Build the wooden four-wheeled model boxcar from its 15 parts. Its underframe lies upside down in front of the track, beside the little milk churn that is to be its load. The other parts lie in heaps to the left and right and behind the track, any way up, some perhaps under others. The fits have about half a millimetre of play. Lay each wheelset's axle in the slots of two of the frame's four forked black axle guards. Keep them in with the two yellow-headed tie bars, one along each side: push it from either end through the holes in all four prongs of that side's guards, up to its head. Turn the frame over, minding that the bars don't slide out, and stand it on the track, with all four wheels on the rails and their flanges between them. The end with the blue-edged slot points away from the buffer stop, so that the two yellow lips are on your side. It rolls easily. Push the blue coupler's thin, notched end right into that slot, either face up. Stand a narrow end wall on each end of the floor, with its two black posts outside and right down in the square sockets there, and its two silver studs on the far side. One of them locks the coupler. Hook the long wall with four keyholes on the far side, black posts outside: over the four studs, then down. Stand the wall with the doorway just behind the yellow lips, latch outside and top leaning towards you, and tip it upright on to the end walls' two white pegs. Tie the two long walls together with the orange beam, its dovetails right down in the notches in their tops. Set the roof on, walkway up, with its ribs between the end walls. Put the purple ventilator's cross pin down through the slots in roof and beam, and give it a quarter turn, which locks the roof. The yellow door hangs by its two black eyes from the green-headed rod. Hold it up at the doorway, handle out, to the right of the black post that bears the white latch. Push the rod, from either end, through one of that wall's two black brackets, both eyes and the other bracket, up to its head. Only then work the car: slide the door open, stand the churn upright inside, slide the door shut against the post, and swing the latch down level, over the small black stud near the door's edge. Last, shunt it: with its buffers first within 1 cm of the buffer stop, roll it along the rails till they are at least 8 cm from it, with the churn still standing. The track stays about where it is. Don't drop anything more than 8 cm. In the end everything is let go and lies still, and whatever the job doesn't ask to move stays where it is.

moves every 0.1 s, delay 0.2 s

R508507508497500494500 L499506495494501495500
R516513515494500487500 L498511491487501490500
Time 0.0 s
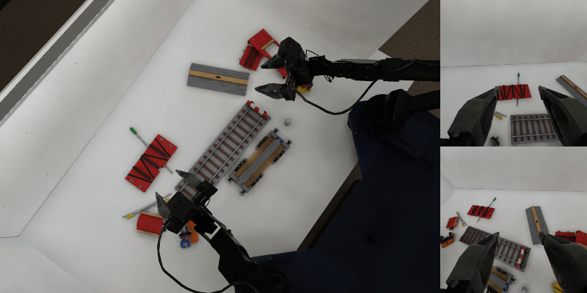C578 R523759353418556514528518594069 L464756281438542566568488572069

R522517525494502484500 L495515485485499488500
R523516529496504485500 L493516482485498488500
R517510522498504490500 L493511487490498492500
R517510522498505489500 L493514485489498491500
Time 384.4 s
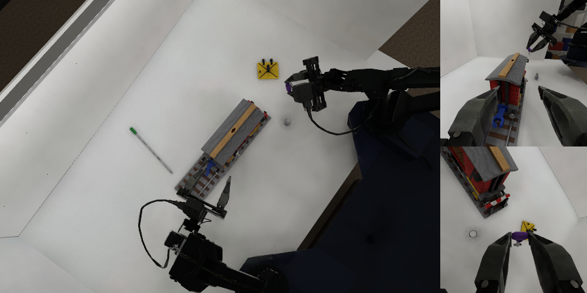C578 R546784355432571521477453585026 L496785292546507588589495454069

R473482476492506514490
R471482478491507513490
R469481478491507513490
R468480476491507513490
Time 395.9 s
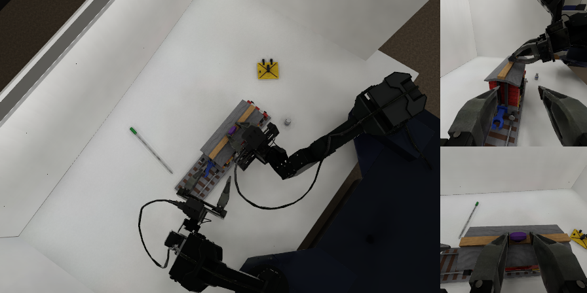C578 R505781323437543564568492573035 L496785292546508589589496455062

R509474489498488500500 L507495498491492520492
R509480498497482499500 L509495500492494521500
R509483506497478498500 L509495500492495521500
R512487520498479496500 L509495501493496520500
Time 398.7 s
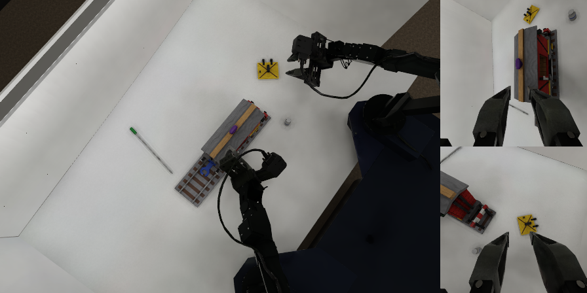C578 R549783372439578513514494599035 L506768306480567572556568453029

R502501503498494497500 L507490525480491497500
R497498502 L505494521480492495500
R496497502 L504496520480493493500
R496497503 L503498518480493491500
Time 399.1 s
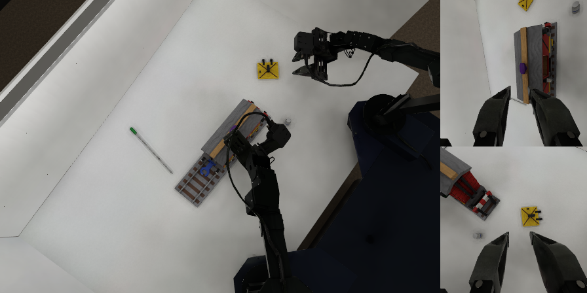C578 R552784372443582503503498600035 L507766313475583550563553443029

R496498502 L502499516480493490500
R496498502 L500501514481494489500
R497498501 L498502513482495489500
L497503512483496488500
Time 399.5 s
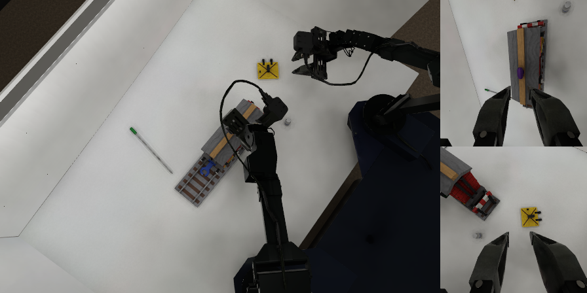C578 R552784373442582503503498600035 L508767318482595526572530437029

L496505510483496487500
L497502507489498491500
L498501505495499494500
L500501504498500496500
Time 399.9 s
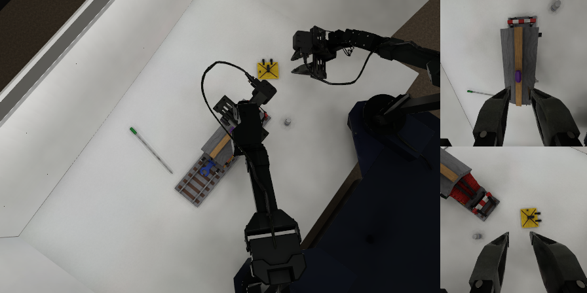C578 R551784373442582503503498600035 L507770320494600506577509437029

L500502505
L499502504499500498500
L499502504499500498500
L498502504498500498500
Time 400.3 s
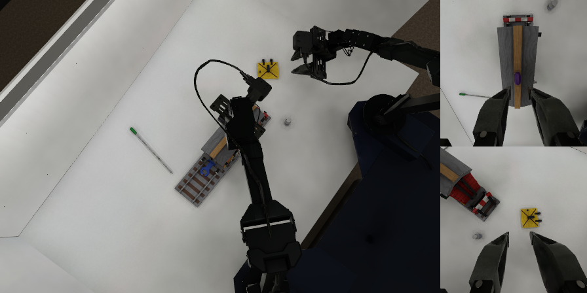C578 R551784373442582503502498600035 L507773320499600501578501437029

L498500504
L499497504
L500494504
L500494503
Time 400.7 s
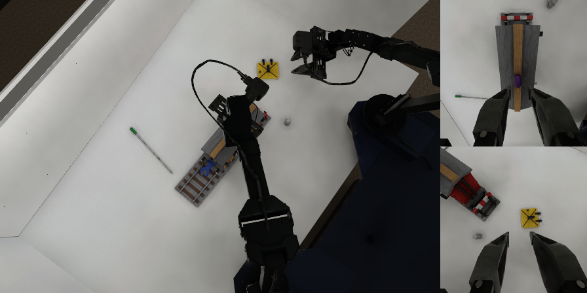C578 R551784373442582503502498600035 L506775320501600498578498438029

L500494504
L500494503
L500494503
L500496501
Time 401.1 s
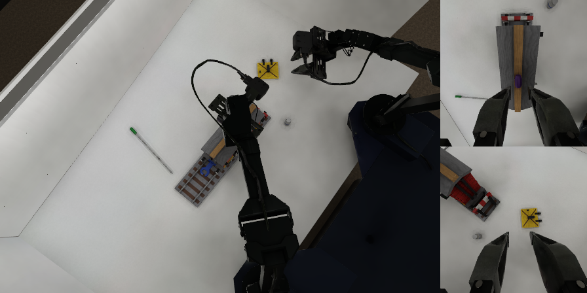C578 R551784373442582503503499600035 L506775321501600498578498438029

L500497501
L500498501
L500498500
L500498500
hold
L501504500
L502509501
L502509500
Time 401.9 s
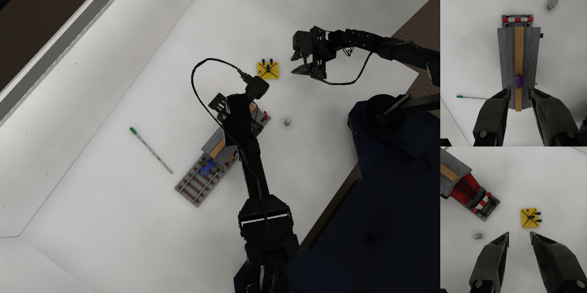C578 R551784373442582503503499600035 L506774321501600499578499437029

L503512498
L503514498498499499500
L503515498
L503517497
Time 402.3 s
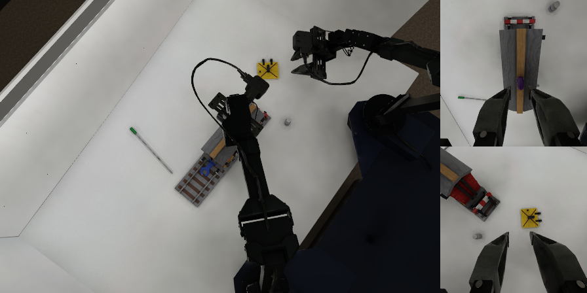C578 R551784373442582503502499600035 L506776322501600501578500437029

L503516498
L503517497
L503515497
L502512497
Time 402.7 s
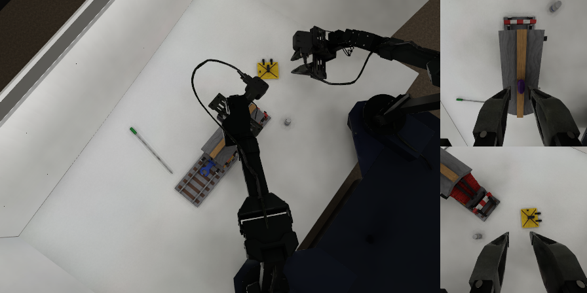C578 R551784373442582503502499600035 L506778323501600501578500437029

L502510497
L502508497
L502507497
L502507497
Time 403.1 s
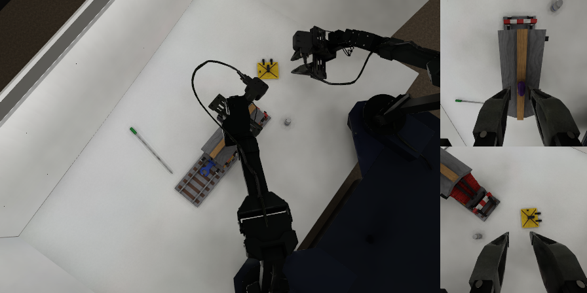C578 R551784373442582503502499600035 L506779323501600501578499437029

L502506497
L502504498
L502502499
hold
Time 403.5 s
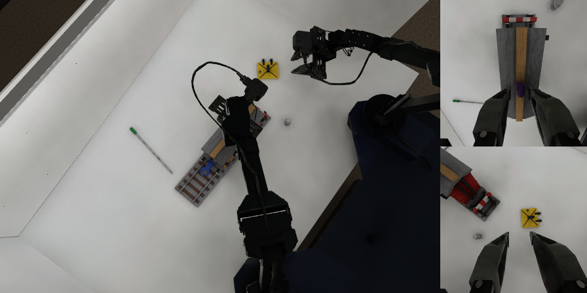C578 R551784373442582503502499600035 L506781322501600499579498438029

hold
hold
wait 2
L500500500501500500471
L500500500501500500471
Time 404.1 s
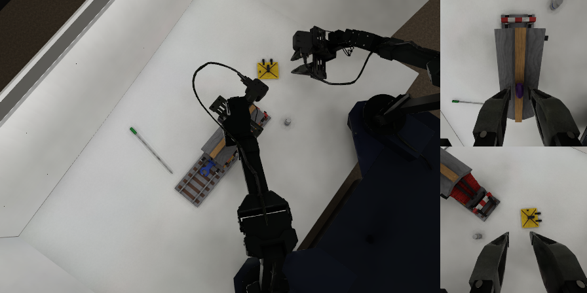C578 R551784373442582503503499600035 L507781322501600499578498438029

L500499500501500500485
L500499499500500500489
L500499500500500500489
L500499500500500500489
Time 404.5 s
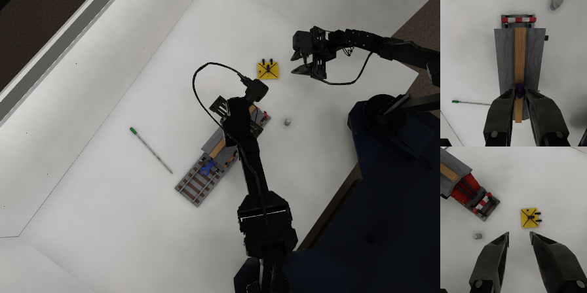C578 R551784373442582503503499600035 L507782322502600499578498438012

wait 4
L499499500500493500490
L499499500500486500490
L500499500500483500490
L500499501500482500490
L499499501500482500490
L499500501500482500490
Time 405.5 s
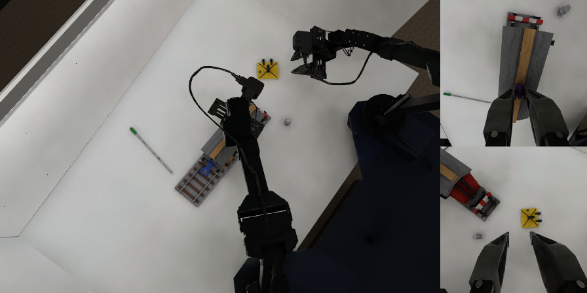C578 R551784373442582503503499600035 L507782322502600499589498455012

L499500501501481500490
L499500501501481500490
L499499502501482500490
L499499501500482500490
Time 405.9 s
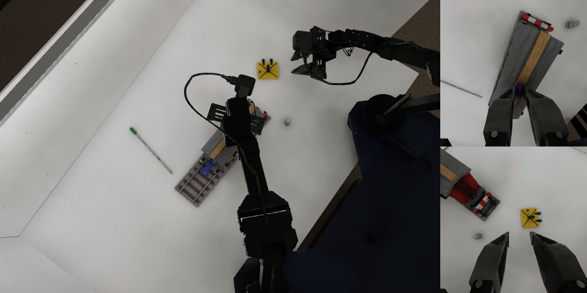C578 R551784373442582503503499600035 L507782322502600500597498475013

L499499501500481500490
L499499501500481500490
L499499502501482500490
L499499502501482500490
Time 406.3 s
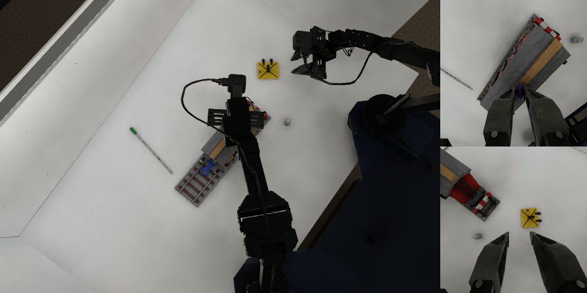C578 R551784373442582503503499600035 L507782322502600500600498502013

L499499502500481500490
L499499502500481500490
L498499502500482500490
L498500502501482500490
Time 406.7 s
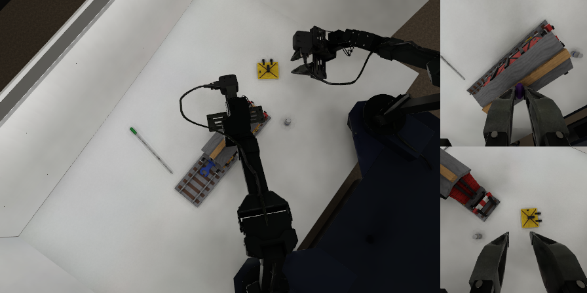C578 R551784373442582503503499600035 L507781321501600500597499525013

L498500503501481500490
L498500502500481500490
L498500502500481500490
L498500502501481500490
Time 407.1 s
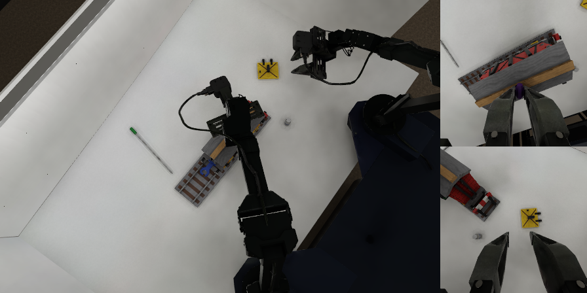C578 R551784373442582503503499600035 L507781322501600501588498548013

L497500502501482500490
L497500502500482500490
L497500501500481500490
L497500502500481500490
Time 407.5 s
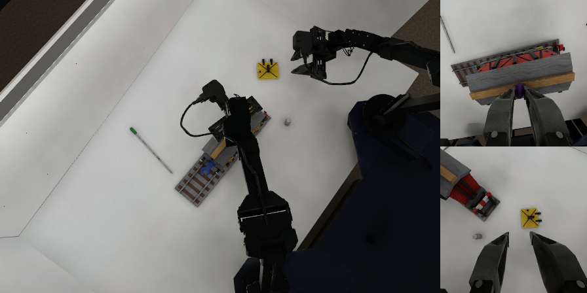C578 R551784373442582503503499600035 L507781322501600502576498565013

L497500502500488500490
L497500502500495500490
L496500502
L496500502
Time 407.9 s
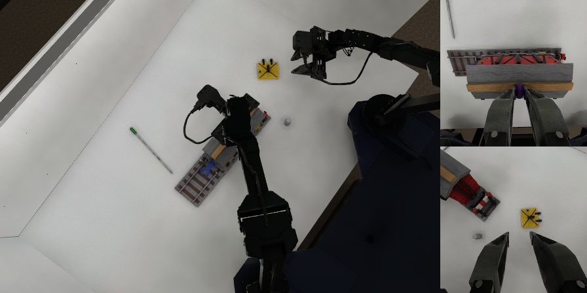C578 R551784373442582503503499600035 L508781322501600502563498578013

L497500502
L497500502
L497500502
L497500501
hold
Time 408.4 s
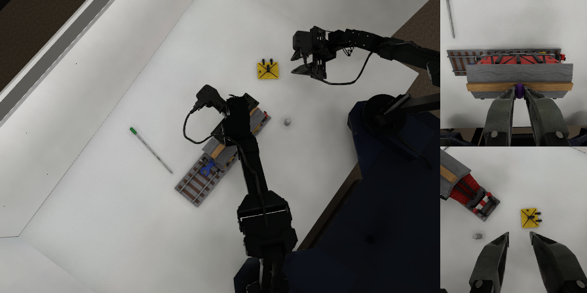C578 R551784373442582503503499600035 L507781322501600502562498578013

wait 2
L499500501500500501514
L499500500500500501510
L500500501501500500507
hold
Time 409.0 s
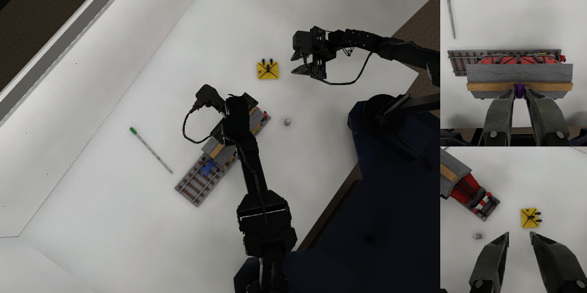C578 R551784373442582503503499600035 L507781322501600501562498578022

hold
hold
hold
hold
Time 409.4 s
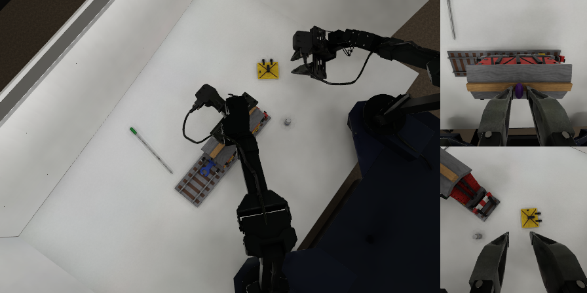C578 R551784373442582503503499600035 L507782322501600502562498578022

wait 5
L500484499
L500469500
L487461500501502501500
L474463501501503501500
L461481499501503501500
L456496498
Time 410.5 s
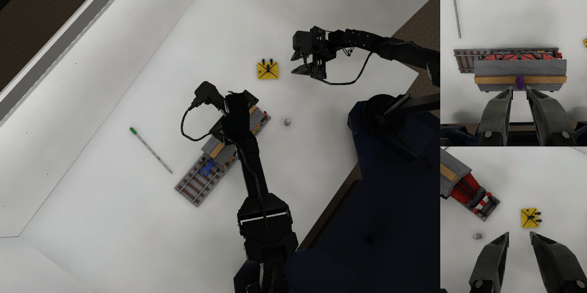C578 R551784373442582503503499600035 L504772321501600501564499577022

L457506499501502501500
L471507501
L473510501
L469513501
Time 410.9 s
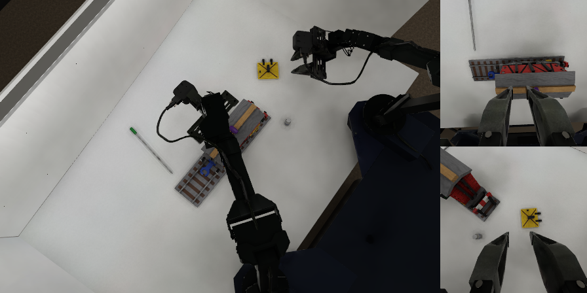C578 R551784373442582503503499600035 L490772320501600501565498576022

L462516500501502501500
L471511500
L471513500
L469515501
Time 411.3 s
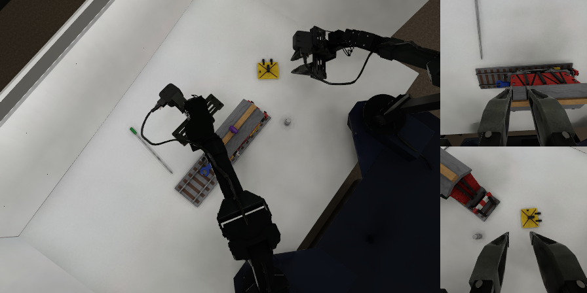C578 R551784373442582503503499600035 L480777319501600502566498575022

L463519501500502501500
L472513500
L472514500
L470516501
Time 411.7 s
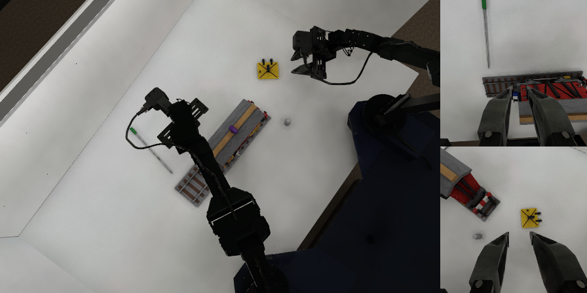C578 R551784373442582503503499600035 L471782318501600501567498574022

L464520501501502501500
L472513500
L473515500
L471518501501502501500
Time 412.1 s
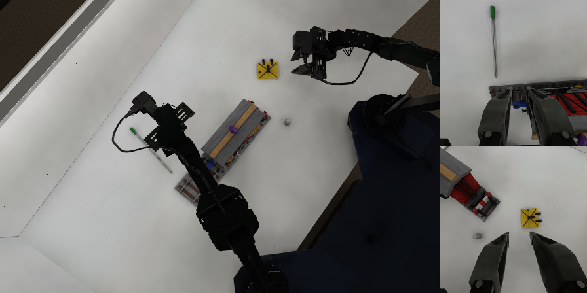C578 R551784373442582503503499600035 L462787317501600502568498573022

L466522501
L474515500
L474516500501501501500
L474520502
